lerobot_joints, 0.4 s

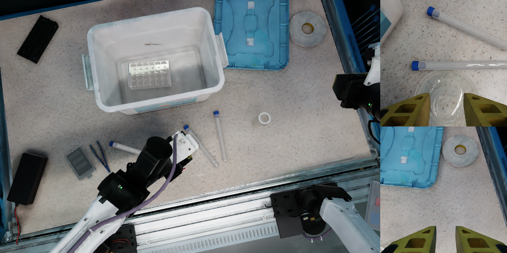R joints -17 61 59 -47 -6 -6, 290 -376 231, 66 -9 -74, -14 -99 -1, 14. L joints -48 82 39 -8 10 11, 216 23 84, 30 -57 -76, -89 -46 0, 27. Camera 172 13 761, 15 -3 -99, -20 -98 0
{"right_j1.pos": -16.7, "right_j2.pos": 60.7, "right_j3.pos": 59.2, "right_j4.pos": -46.5, "right_j5.pos": -5.9, "right_j6.pos": -6.1, "right_grip.pos": 15, "left_j1.pos": -48.2, "left_j2.pos": 81.5, "left_j3.pos": 39.2, "left_j4.pos": -8.4, "left_j5.pos": 9.5, "left_j6.pos": 11.1, "left_grip.pos": 29}

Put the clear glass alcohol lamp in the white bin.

{"right_j1.pos": -16.7, "right_j2.pos": 60.7, "right_j3.pos": 59.2, "right_j4.pos": -46.5, "right_j5.pos": -5.9, "right_j6.pos": -6.1, "right_grip.pos": 16, "left_j1.pos": -48.2, "left_j2.pos": 81.5, "left_j3.pos": 39.2, "left_j4.pos": -8.4, "left_j5.pos": 9.5, "left_j6.pos": 11.1, "left_grip.pos": 17}
